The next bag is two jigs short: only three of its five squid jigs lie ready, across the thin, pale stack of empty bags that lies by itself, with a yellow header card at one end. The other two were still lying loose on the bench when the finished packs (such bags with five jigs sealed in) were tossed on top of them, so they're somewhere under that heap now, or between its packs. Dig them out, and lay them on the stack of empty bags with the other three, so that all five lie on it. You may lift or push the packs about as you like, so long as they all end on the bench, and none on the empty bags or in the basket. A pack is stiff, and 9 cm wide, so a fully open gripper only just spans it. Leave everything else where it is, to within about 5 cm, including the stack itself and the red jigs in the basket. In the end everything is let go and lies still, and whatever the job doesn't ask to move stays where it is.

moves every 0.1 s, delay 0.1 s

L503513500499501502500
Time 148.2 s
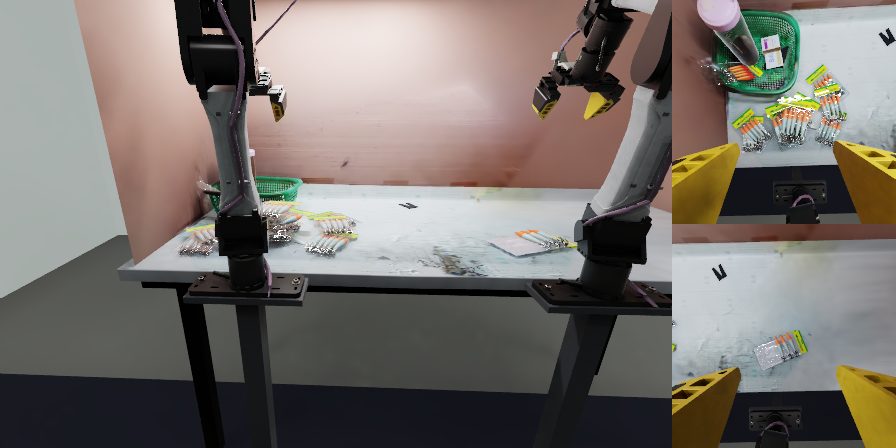C520 R632509447505591542600497495095 L453510452504589545600499495095

L505525500498503504500
L507535500497503505500
L507534501498504506500
L506530503500504507500
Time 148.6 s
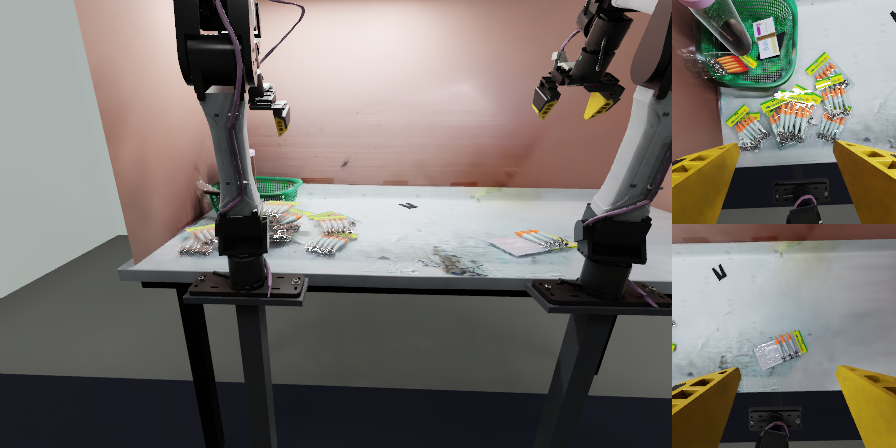C520 R632509447505591542600497495095 L455521451503592538600500491095

L506529504501503507500
L506530504501503508500
L505530504501503508500
L505531505501503507500
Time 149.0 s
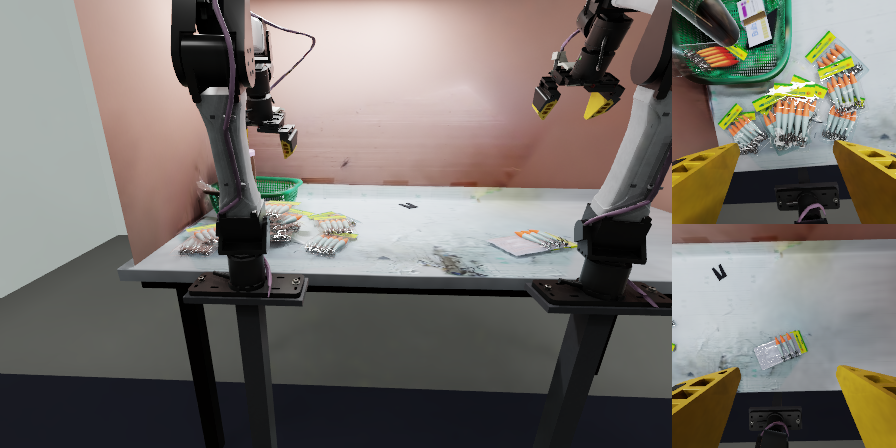C520 R632509447505591542600497495095 L458532451500594535599505486095

L504530505501503507500
L502518505502501505500
L502516505502501505500
L502517505502501505500
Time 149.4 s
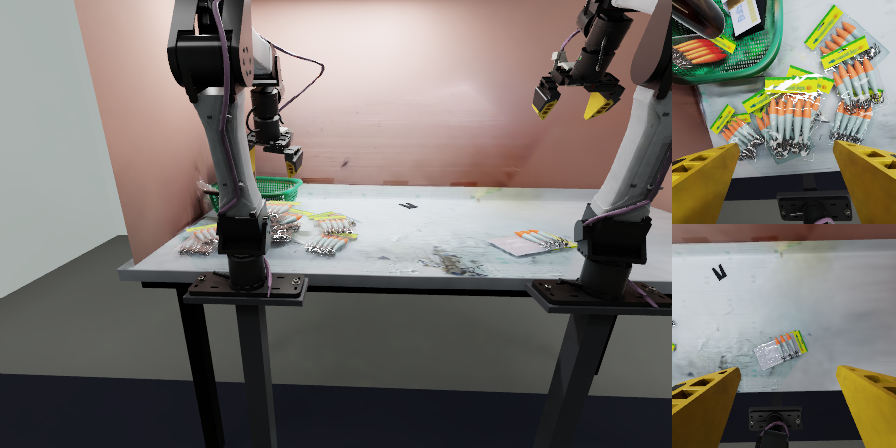C520 R632509447505591542600497495095 L459541452496594533598511481095

L504521503500501505500
L502515502500500504500
L501512503501500503500
L500512502
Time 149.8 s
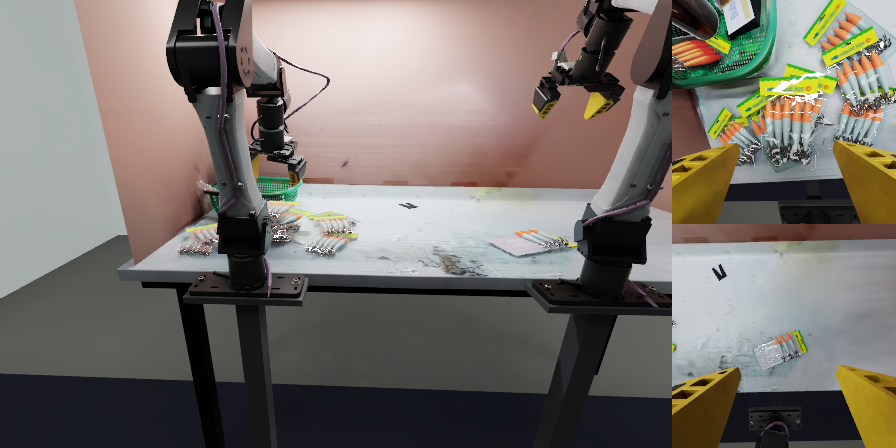C520 R632509447505591542600497495095 L461546452494594533597513479095

L501514500499500503500
L501512500
L502511501
L501511500
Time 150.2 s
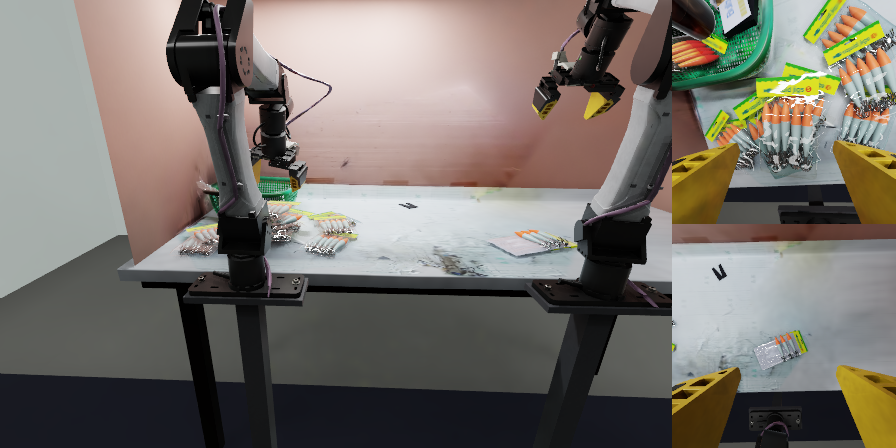C520 R632509447505591542600497495095 L461550452493594533596515478095

L501512500499499502500
L500510500
L500507500
L500504499
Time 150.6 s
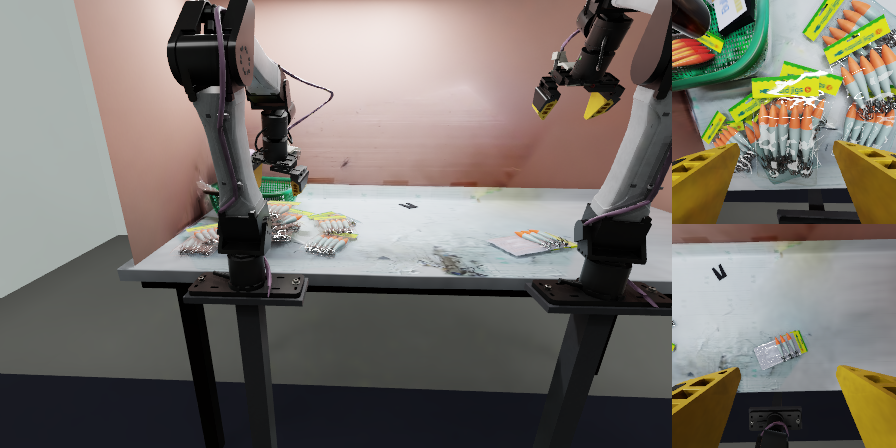C520 R632509447505591542600497495095 L462552453492594533596515478095

L500503499
L499503498
L499503498
L499503498
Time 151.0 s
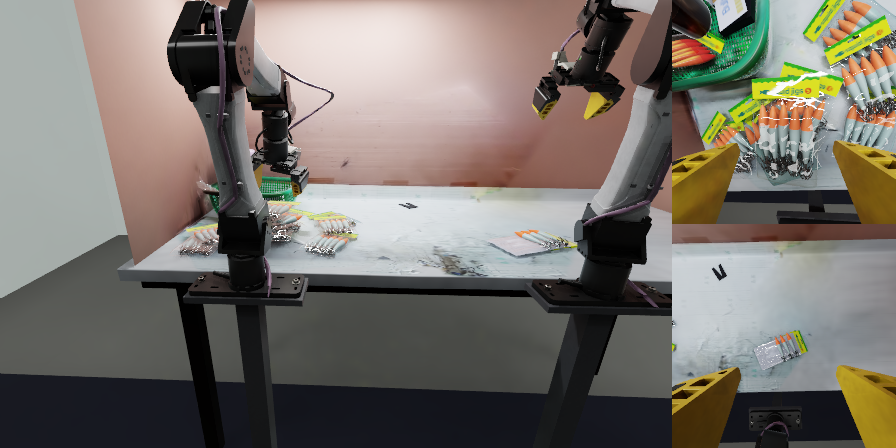C520 R632509447505591542600497495095 L462552453492594533596516478095

L500503498
L500502499
hold
hold
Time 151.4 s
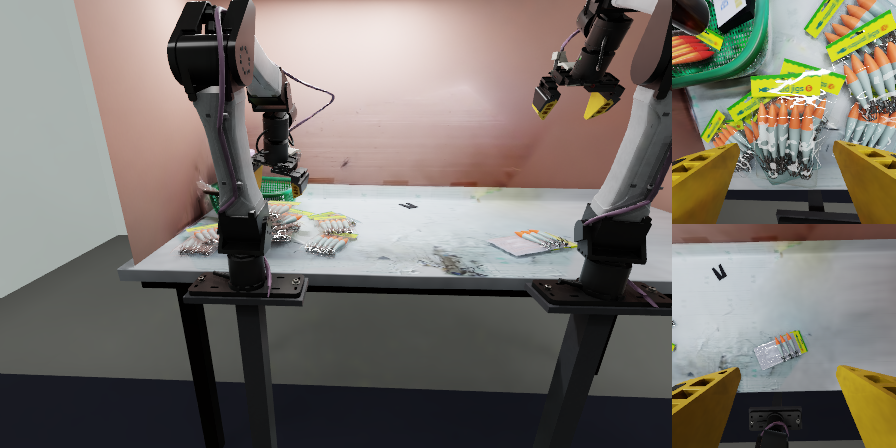C520 R632509447505591542600497495095 L462553452491594532596516479095

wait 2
L500510501498501501500
L500518503497501501500
L500522503497501501500
L500519503
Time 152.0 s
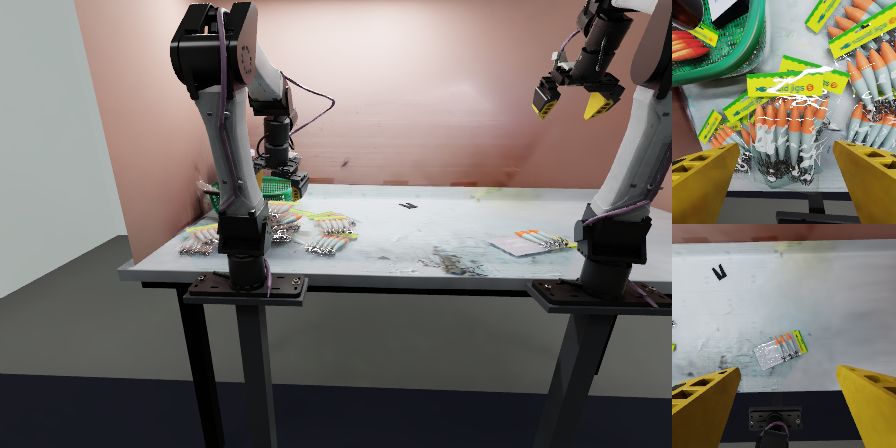C520 R632509447505591542600497495095 L462558452490595528596516478095

L500513503
L499508504
L497506504
L496504504500501499500
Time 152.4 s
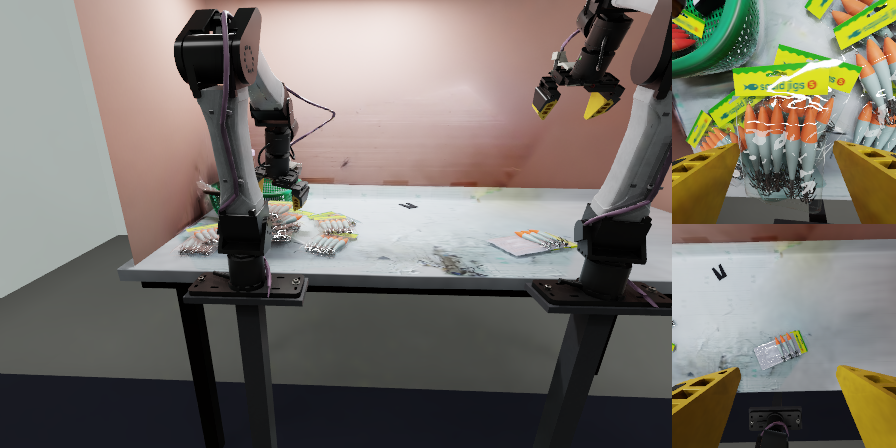C520 R632509447505591542600497495095 L462562452490595528596516478095

L495504503500501498500
L495504502499502495500
L496504502499502493500
L498505501498503491500
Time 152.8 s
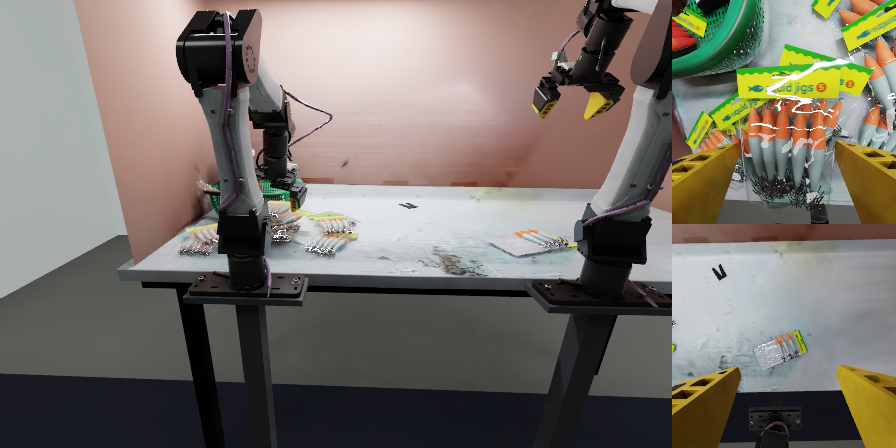C520 R632509447505591542600497495095 L460563453491595529597516479095

L501505501497503489500
L502505500497503488500
L503504501498503487500
L504501501499504490500
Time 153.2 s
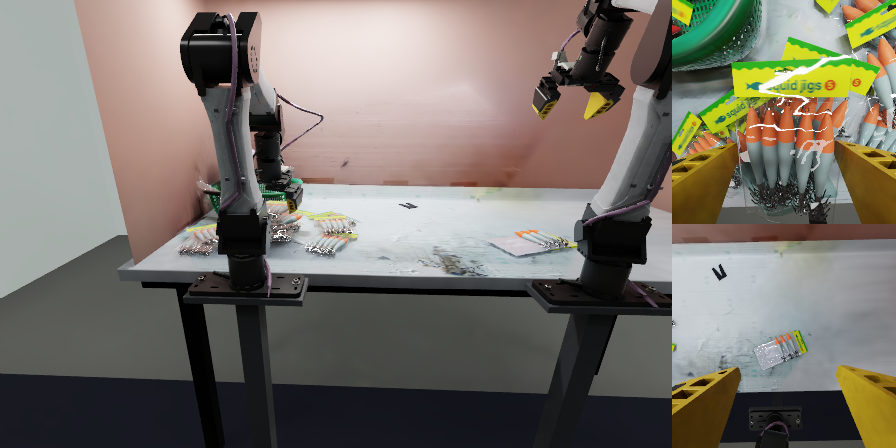C520 R632509447505591542600497495095 L458565453499597525598507480095

L504499502500504493500
L505497502501504496500
L504497502501503497500
L503497502501502497500
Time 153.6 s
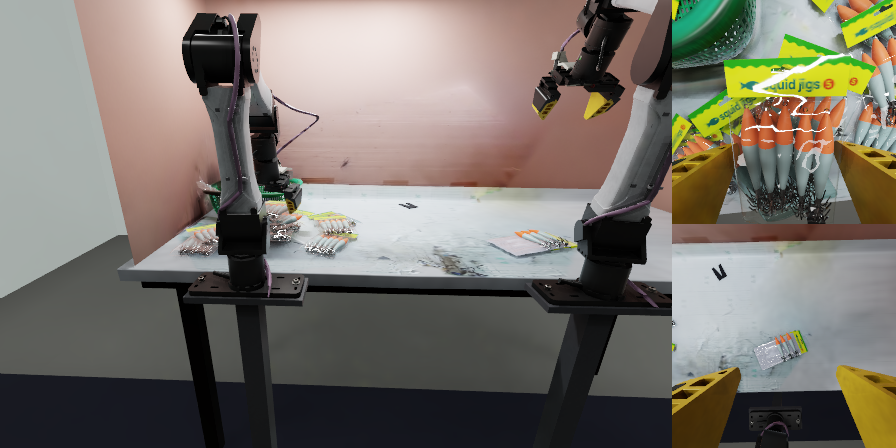C520 R632509447505591542600497495095 L459566453503597525598502479095

L503497502501502497500
L502497502501502498500
L501497502
L500497502
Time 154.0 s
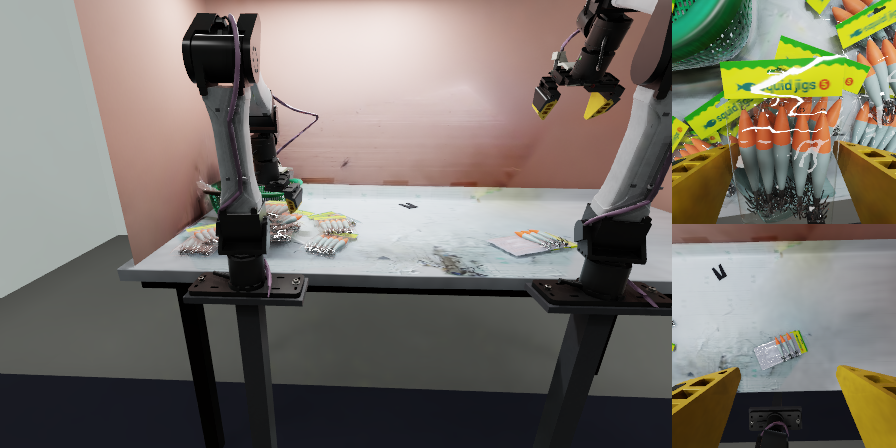C520 R632509447505591542600497495095 L459566453506597525597500478095

L500497502
L500497502
L500498501
hold
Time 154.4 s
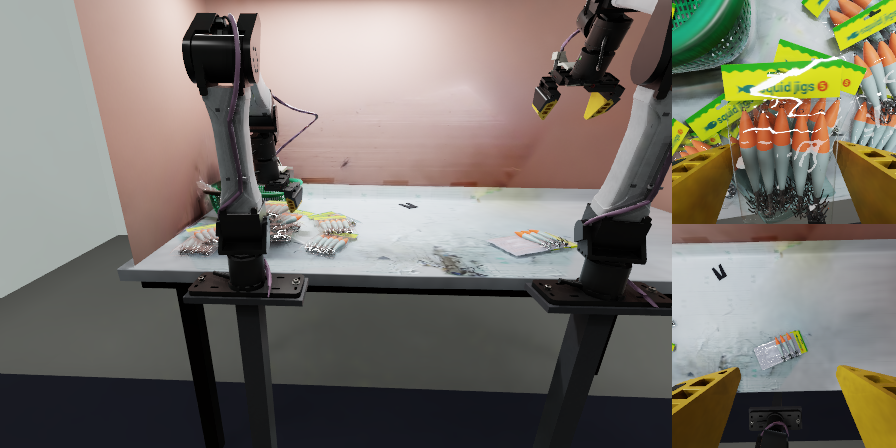C520 R632509447505591542600497495095 L460566454507597525597499477095

hold
hold
L500499500500500500460
L500499500500500500460
L500499500500500500460
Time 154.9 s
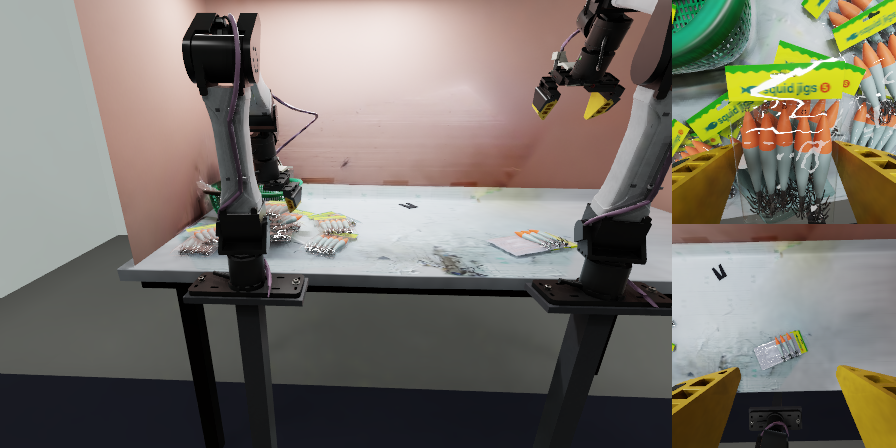C520 R632509447505591542600497495095 L460566454507597525597499477090

L500499500500500500460
L500500500500500500460
L502486499
L503473499
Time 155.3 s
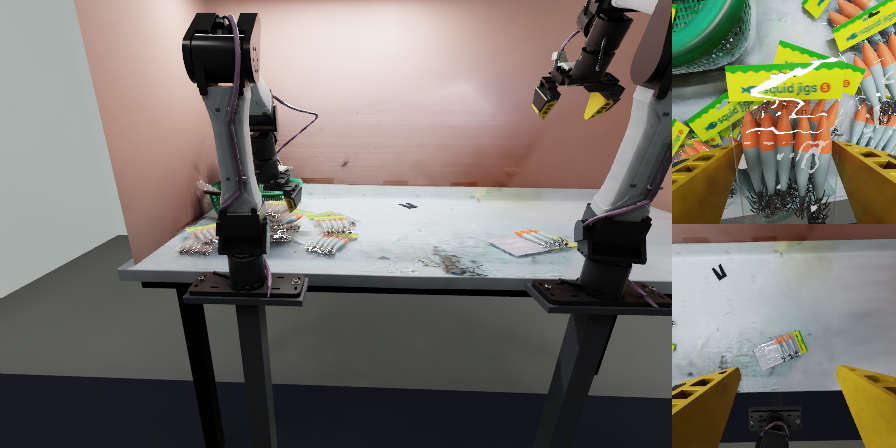C520 R632509447505591542600497495095 L460566454507597525597499477089

L516471496
L527477490
L538491483
L538499481497497501490
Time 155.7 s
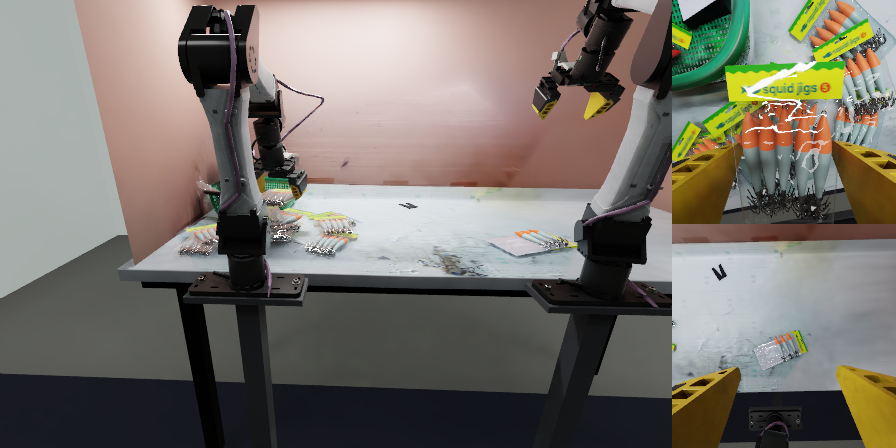C520 R632509447505591542600497495095 L465557454508596527596499474089

L536501484498495501490
L534502484498494501490
L533503485499493502490
L533503485499493502490
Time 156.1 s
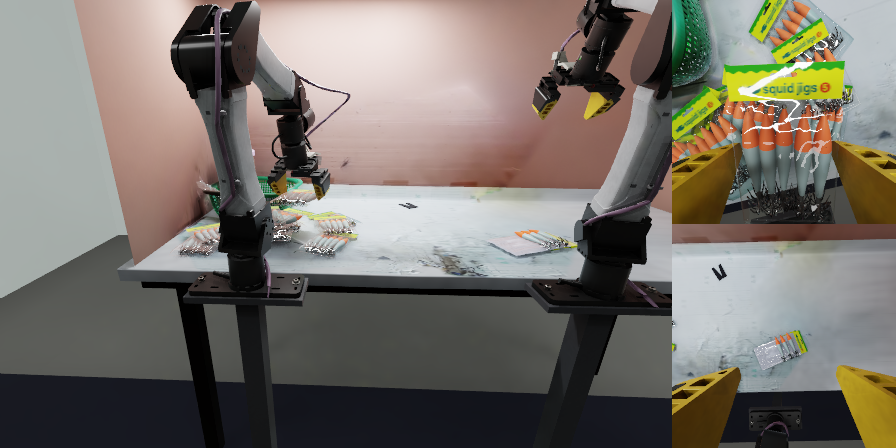C520 R632509447505591542600497495095 L480557450510596525596498471089

L533503486500493502490
L533502488500493502490
L533502490500492502490
L533502491500492502490
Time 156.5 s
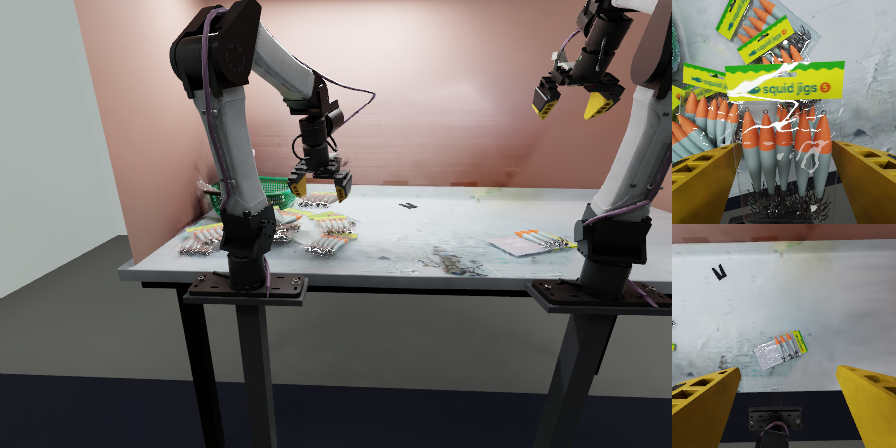C520 R632509447505591542600497495095 L493557445510597524596497471089

L533503492501493502490
L533503491501493503490
L534503492501493503490
L534503492501493503490
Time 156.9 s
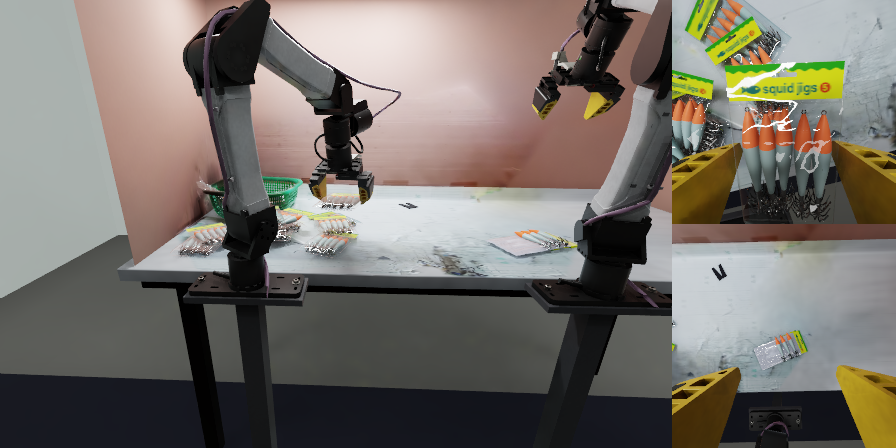C520 R632509447505591542600497495095 L506557441510597524596497471089

L534503492501493503490
L533503492501494503490
L533504492501494503490
L533506492502494503490
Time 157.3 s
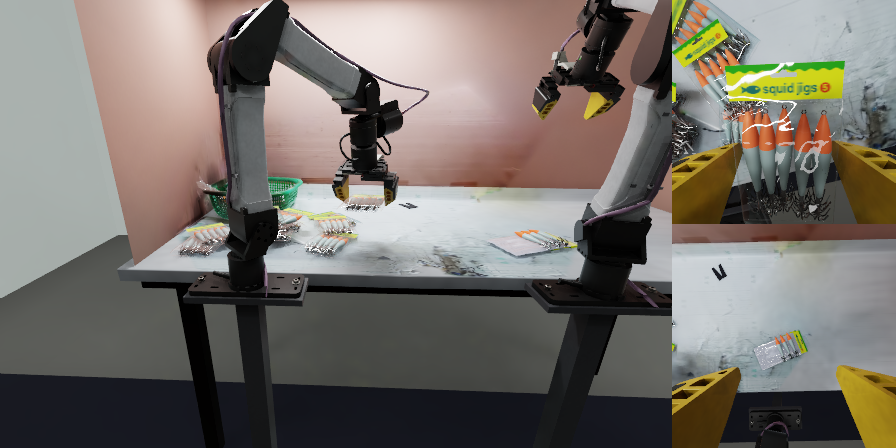C520 R632509447505591542600497495095 L521557437510597523596497472089

L527516493502494503490
L522526494502494503490
L510536498502495503490
L505542502503495502490
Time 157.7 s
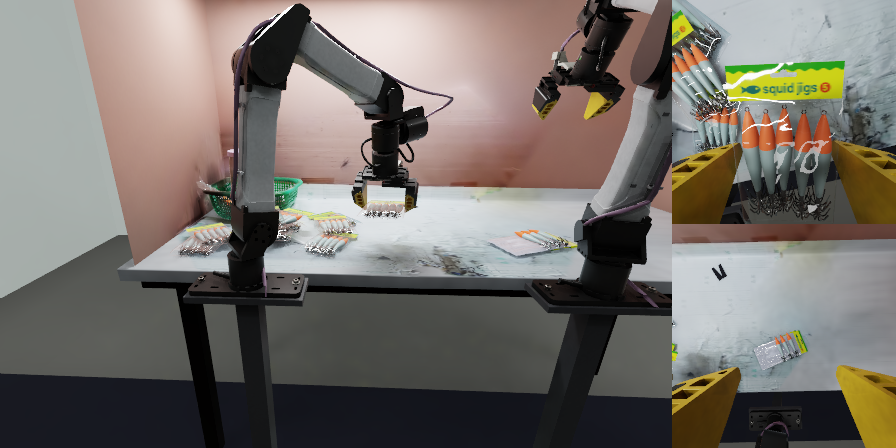C520 R632509447505591542600497495095 L530561434509597523596497473089

L499545503503496502490
L498542504503497502490
L499536504503498502490
L500524504504498501490
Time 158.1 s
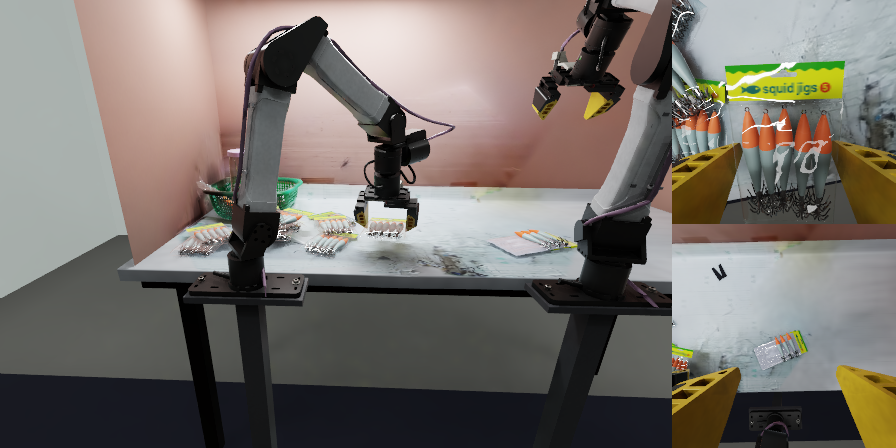C520 R632509447505591542600497495095 L530572434507597522597498475089

L499521504504498501490
L497520503503498502490
L495522501503498503490
L494522500502498504490
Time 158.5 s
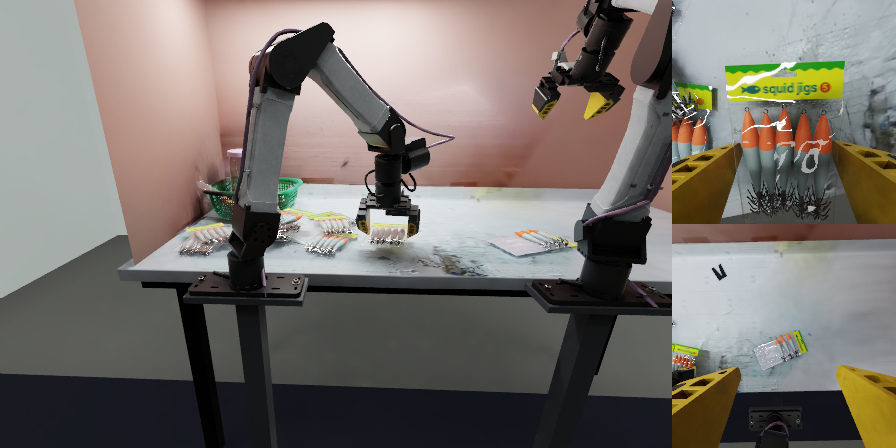C520 R632509447505591542600497495095 L532576435510597523597496475089

L493521500502498504490
L494519500502498503490
L493519500502498503490
L492519499502498504490
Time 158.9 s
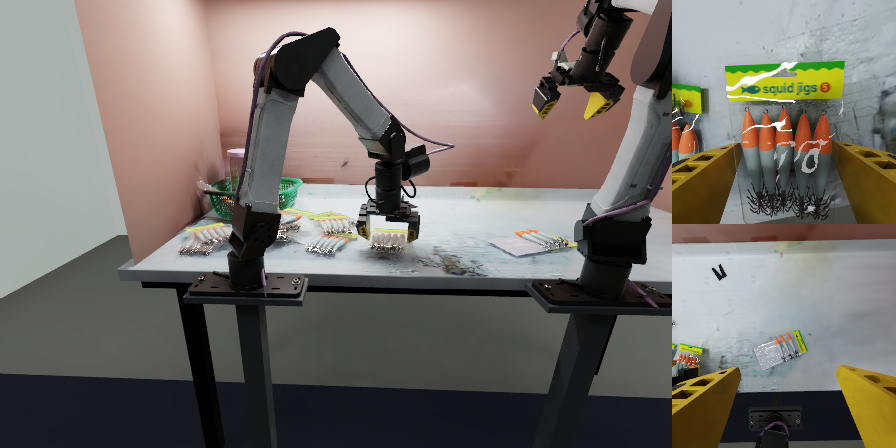C520 R632509447505591542600497495095 L532580435510597524597496475089

L493516499502498504490
L493513499502498504490
L492511499502498504490
L492511499502498504490
